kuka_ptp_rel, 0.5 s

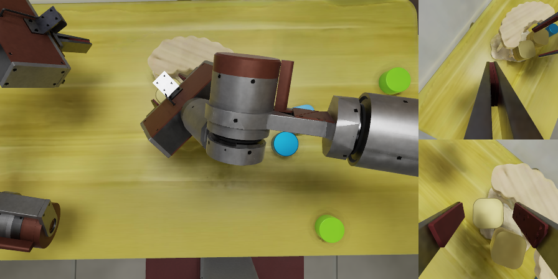R joints -8 106 -8 -64 65 58 43, 489 128 145, 36 35 -86, 71 -71 1, 64. L joints -124 -91 100 -105 -34 116 21, 558 276 201, 18 -47 -86, -81 -57 14, 0. Camera 377 50 742, 4 1 -100, 1 -100 -1

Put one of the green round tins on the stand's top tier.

R: PTP_REL {A1 4.86, A2 -3.15, A3 -12.96, A4 -11.80, A5 -16.27, A6 -16.01, A7 3.74}
